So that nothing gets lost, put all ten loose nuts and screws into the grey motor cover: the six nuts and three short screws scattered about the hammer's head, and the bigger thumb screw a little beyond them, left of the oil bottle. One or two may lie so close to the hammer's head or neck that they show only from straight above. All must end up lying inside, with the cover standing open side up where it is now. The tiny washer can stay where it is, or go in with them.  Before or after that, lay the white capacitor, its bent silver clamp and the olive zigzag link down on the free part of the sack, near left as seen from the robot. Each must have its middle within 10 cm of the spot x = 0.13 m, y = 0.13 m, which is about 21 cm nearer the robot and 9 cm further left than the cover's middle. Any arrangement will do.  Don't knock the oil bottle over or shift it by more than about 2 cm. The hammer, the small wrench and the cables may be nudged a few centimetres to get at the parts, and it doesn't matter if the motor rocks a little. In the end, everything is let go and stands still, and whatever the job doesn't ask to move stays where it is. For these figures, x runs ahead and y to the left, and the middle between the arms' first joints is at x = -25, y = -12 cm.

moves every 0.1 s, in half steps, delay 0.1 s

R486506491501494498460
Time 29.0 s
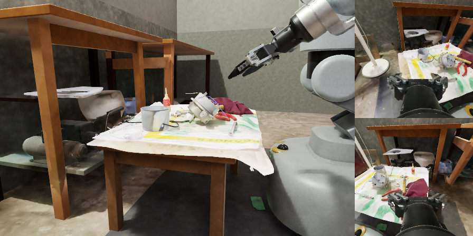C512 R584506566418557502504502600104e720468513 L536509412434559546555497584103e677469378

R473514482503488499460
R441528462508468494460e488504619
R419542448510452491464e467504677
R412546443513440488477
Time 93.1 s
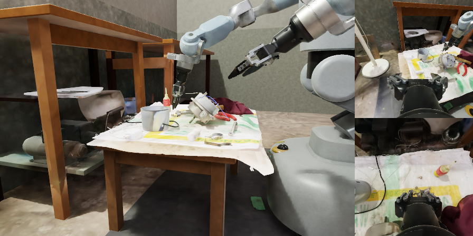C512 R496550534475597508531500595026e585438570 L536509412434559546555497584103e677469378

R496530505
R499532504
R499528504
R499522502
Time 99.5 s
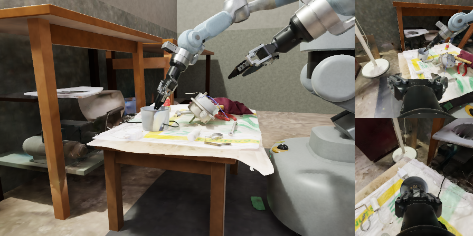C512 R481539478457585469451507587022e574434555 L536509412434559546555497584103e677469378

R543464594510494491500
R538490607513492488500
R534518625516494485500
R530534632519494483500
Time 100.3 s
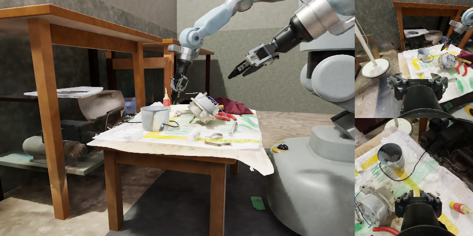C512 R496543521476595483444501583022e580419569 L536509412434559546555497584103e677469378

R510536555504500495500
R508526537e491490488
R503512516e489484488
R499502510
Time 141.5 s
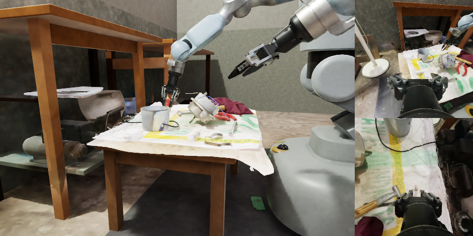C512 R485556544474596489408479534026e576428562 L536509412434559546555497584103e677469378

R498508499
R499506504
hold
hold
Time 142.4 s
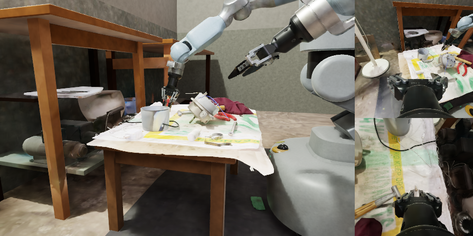C512 R485557544474596489408479534015e577431562 L536509412434559546555497584103e677469378

R501500498500500500488
R501500498500500500488
R500500500500500500488
R503484499
R507468498
R506440470495506502490
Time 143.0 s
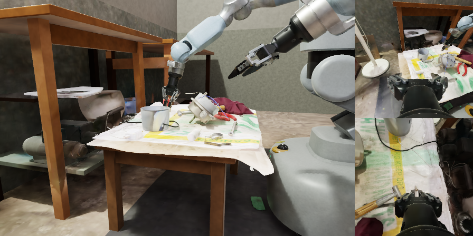C512 R486556544475596489408480534013e577429563 L536509412434559546555497584103e677469378

R506424443492514504490
R503420401486522504490
R502424380480530503490e518488526
R503436367475534504490e520512522
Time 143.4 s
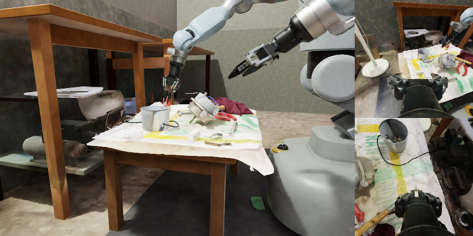C512 R486542532471595487415481549013e580422568 L536509412434559546555497584103e677469378

R504448363473538505490
R508466358473540505490
R508476358473540505490
R507492367478534503490e483538471
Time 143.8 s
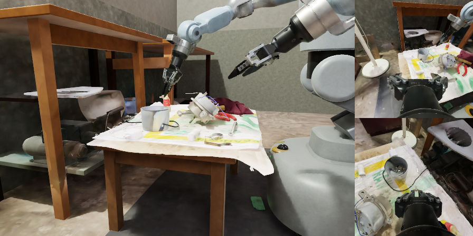C512 R485532506461590480435489575013e582428569 L536509412434559546555497584103e677469378

R506500377482528502490e478540460
R494516398486522504490
R489530411489516502490
R477552434494512500490
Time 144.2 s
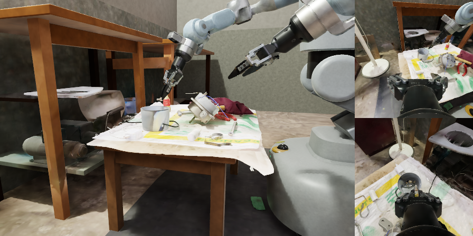C512 R485533482455586477451498587013e578437561 L536509412434559546555497584103e677469378

R465566449497506501490e467524425
R461572471e470514430
R463568491
R471546504
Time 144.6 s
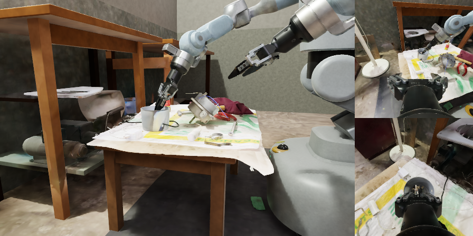C512 R479545471454585476453500589013e572443548 L536509412434559546555497584103e677469378

R483532505
R492514506
R497506503
hold
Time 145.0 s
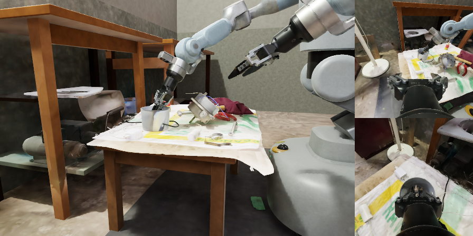C512 R475550471454585477454499589013e571446543 L536509412434559546555497584103e677469378

hold
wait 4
R502500501500500500514
R502498501500500500509
R509484505500500500507
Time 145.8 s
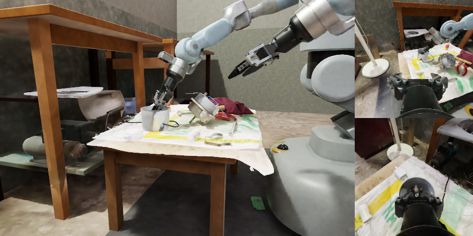C512 R475551471454586477454499589018e571445543 L536509412434559546555497584103e677469378

R514472509
R529436514
R545410518e511438570
R555396518499506496500e513430566
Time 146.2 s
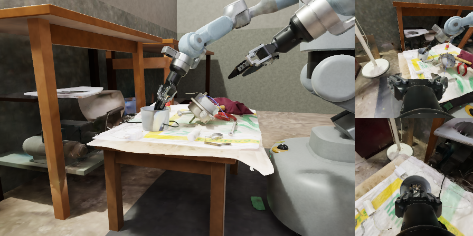C512 R480543475454586478456499590021e573442550 L536509412434559546555497584103e677469378

R560398515503510492500
R557414507502510494500
R547430506502510494500
R535456504501508496500e498444512
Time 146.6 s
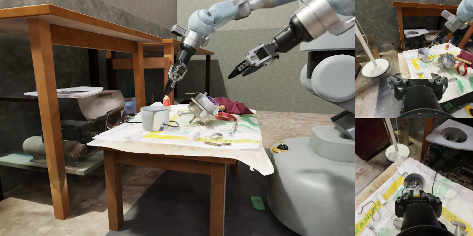C512 R491526479457589483463500593021e576431560 L536509412434559546555497584103e677469378

R518468502e494440504
R508486507
R506496502
hold
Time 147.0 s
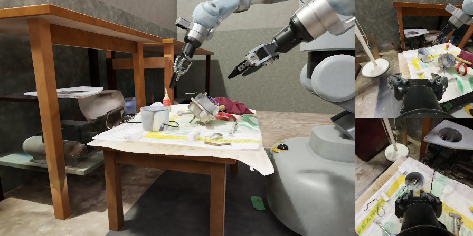C512 R495521480457589485466500594021e575423562 L536509412434559546555497584103e677469378

hold
hold
hold
hold
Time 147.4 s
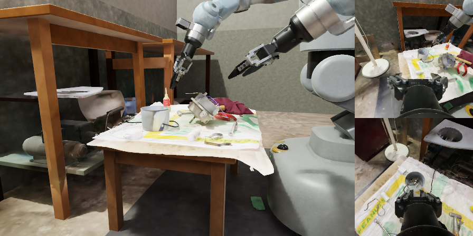C512 R495521480457589484466500594021e575423562 L536509412434559546555497584103e677469378

hold
hold
hold
hold
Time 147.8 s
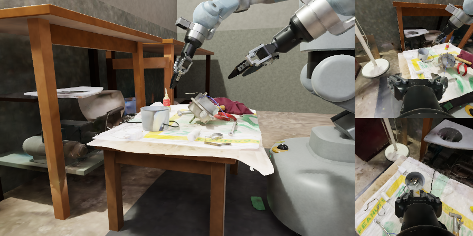C512 R495521480457589484466500594021e576423562 L536509412434559546555497584103e677469378

hold
hold
hold
hold
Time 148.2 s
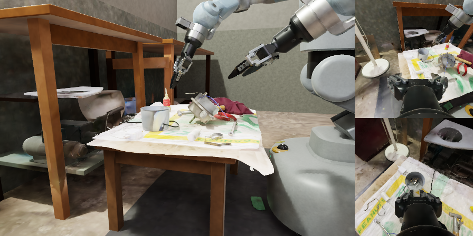C512 R495521480457589484466500594021e576423562 L536509412434559546555497584103e677469378

done
